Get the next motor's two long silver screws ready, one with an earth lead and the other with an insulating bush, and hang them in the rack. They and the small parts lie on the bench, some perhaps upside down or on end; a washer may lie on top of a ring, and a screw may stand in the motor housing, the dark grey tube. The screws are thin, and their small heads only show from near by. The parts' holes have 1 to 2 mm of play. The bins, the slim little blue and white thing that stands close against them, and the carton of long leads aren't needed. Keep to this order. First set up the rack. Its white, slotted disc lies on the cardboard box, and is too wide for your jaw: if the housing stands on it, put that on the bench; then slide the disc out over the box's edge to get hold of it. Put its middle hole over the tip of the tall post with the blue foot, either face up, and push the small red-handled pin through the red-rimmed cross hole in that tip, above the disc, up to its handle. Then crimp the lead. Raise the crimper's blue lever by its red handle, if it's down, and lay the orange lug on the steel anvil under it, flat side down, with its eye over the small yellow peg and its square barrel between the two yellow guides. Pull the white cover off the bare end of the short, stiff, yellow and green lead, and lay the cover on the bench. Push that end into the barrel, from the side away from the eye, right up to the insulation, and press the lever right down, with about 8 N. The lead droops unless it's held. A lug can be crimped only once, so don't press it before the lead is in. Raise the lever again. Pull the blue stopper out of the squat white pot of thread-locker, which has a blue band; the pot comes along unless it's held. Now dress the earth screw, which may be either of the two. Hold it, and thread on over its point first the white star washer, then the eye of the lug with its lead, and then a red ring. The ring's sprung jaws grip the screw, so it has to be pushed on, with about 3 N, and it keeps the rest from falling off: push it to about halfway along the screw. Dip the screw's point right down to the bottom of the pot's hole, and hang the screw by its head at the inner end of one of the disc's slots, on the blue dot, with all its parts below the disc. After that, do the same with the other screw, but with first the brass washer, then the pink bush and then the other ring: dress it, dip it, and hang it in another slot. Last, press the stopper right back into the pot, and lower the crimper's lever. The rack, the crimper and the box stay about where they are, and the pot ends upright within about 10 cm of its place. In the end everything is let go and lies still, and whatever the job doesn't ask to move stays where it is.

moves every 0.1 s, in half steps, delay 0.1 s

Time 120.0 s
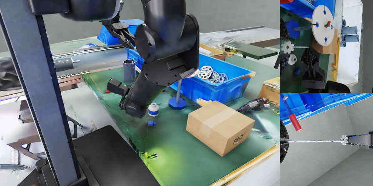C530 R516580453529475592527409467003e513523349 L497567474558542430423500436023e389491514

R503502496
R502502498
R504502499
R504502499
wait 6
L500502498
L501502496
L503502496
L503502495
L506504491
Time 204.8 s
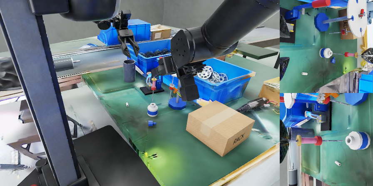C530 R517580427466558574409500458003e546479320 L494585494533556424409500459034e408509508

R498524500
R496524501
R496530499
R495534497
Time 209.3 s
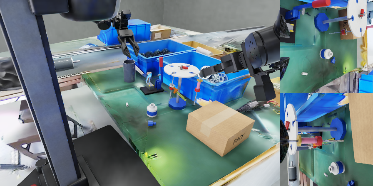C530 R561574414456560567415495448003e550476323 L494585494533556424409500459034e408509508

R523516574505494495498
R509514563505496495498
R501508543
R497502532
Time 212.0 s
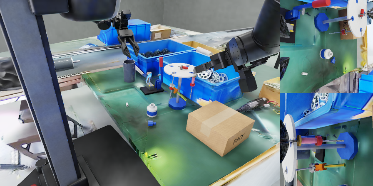C530 R559579436456559568416501445003e554486335 L494585494533556424409500459034e408509508

R489504506
R491504502
R494504501
R494504501
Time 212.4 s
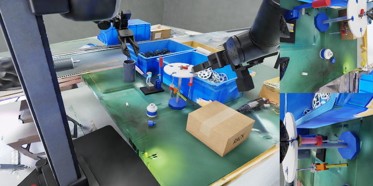C530 R558579437456559568416501445003e554486336 L494585494533556424409500459034e408509508

R496504499
R496504499
R496504499
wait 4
R500500498502500502514
R500500500502500500514
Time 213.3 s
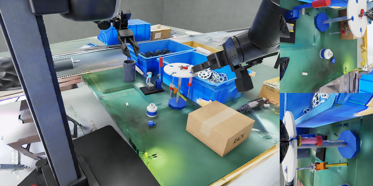C530 R557580437456559567416500445004e554486336 L494585494533556424409500459034e408509508

R500500500500500500512
R500498502500500500505
hold
R504498501
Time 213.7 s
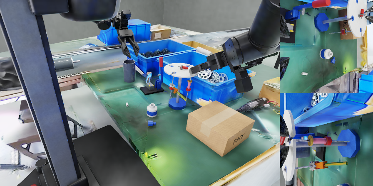C530 R557580437455559567417500445016e553487336 L494585494533556424409500459034e408509508

R504498501
hold
hold
hold
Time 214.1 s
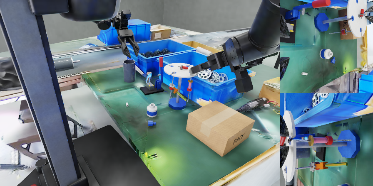C530 R557580437456559567416500445016e553487336 L494585494533556424409500459034e408509508

R509488486
R518476473
R525470466
R523470468
R512482480
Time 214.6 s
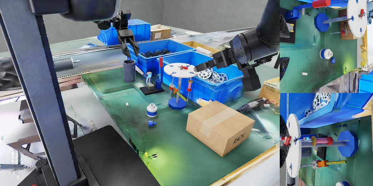C530 R560576432456559567416500445016e553484333 L494585494533556424409500459034e408509508

R504494493
R496498501
hold
hold
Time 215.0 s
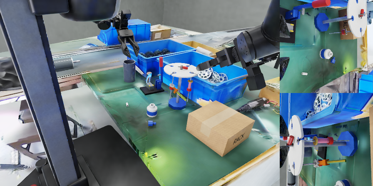C530 R561574430456559568416500445016e553482330 L494585494533556424409500459034e407509508

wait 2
R491496496505510503500 L511494494506502501500
R481490492511518504500 L521486488510504502500
R461494480516528510505 L541476478520506500500
R450494477520538512505 L555474473531506500500
R437506468517546516506 L576470467540504492500
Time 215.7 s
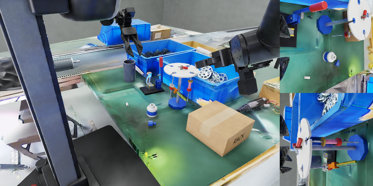C530 R559571430467549581408503461018e550480325 L500583493531565431408502460034e406508509

R433512470516550520500 L593474466550500486500
R429522469514552523505 L594476471547496479500
R431530469510552522500 L592478470542496474500
R430536471503554523506 L570490478531494478500
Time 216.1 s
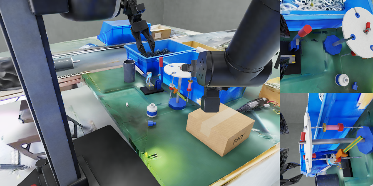C530 R550572425496536593400495498023e543481318 L517580490540582458411525462034e407508508

R430538475501554525500 L554494477521496480500
R430540475498554528505 L525500487510498490500
R432544475494556529500 L505502487
R434546476490558529505 L501500496
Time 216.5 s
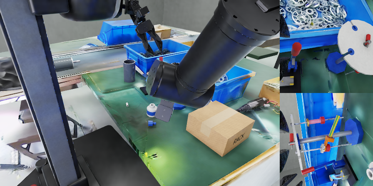C530 R540579420529538588410480538029e535490316 L526579488550582471415539464034e408511505

R431548479486558530500 L501500496
R433552480481556531506 L501500496
R437554481479556532500
R441558481475554532505
